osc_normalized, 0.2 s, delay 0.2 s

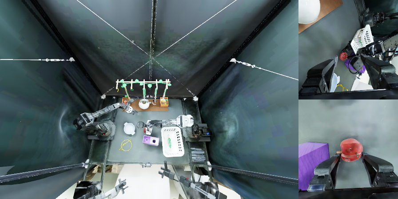R 8 19 27, -12 23 -97, 98 -9 -15, 48. L 140 124 196, -14 -80 -58, -42 -48 77, 59. Camera -217 19 1254, 44 -1 -90, 2 -100 2

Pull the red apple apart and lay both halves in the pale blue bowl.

[0.008, 0.008, 0.145, 0.030, -0.010, 0.004, -0.19, -0.146, 0.004, 0.018, -0.088, 0.153, 0.032, -1.00]
